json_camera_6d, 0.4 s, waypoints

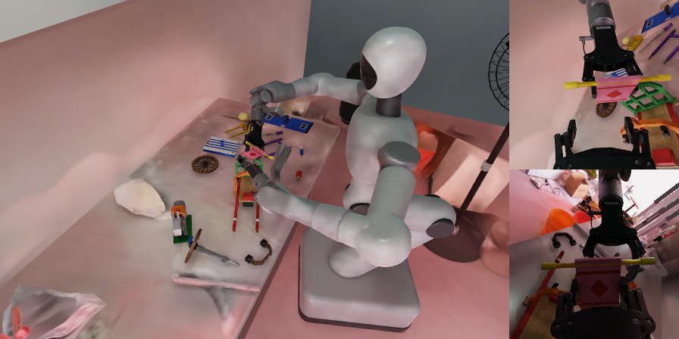R -3 -72 1232, -9 87 -48, -70 -39 -59, 58. L -26 -27 1179, -34 -46 82, 72 43 54, 70. Camera 1016, 0 -75 -66
{"right": {"position": [-0.003, -0.072, 1.232], "rotation": [0.707, -0.282, -0.649, -0.702, -0.395, -0.593], "gripper": 0.058}, "left": {"position": [-0.026, -0.027, 1.179], "rotation": [0.603, -0.776, -0.186, 0.722, 0.430, 0.542], "gripper": 0.070}}

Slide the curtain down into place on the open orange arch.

{"right": {"position": [-0.015, -0.070, 1.214], "rotation": [0.696, -0.316, -0.645, -0.712, -0.419, -0.563], "gripper": 0.017}, "left": {"position": [-0.026, -0.026, 1.179], "rotation": [0.603, -0.776, -0.186, 0.722, 0.431, 0.542], "gripper": 0.070}}
